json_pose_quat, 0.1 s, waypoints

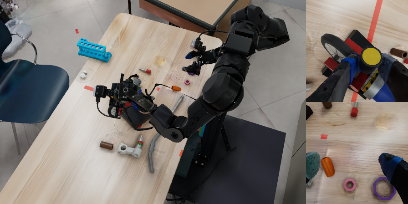R 210 -205 120, 82 14 -56, 12 -99 -7, 71. L 397 114 172, 46 -29 -84, 22 -88 43, 23. Camera -20 739 1240, 21 -52 -83, -93 -38 0
{"right": {"position": [0.210, -0.205, 0.120], "rotation": [0.061, -0.881, -0.037, -0.467], "gripper": 0.071}, "left": {"position": [0.397, 0.114, 0.172], "rotation": [0.190, 0.945, 0.159, 0.213], "gripper": 0.023}}

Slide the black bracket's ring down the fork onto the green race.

{"right": {"position": [0.193, -0.236, 0.104], "rotation": [0.026, -0.876, 0.007, -0.481], "gripper": 0.067}, "left": {"position": [0.398, 0.113, 0.171], "rotation": [0.188, 0.946, 0.158, 0.210], "gripper": 0.000}}
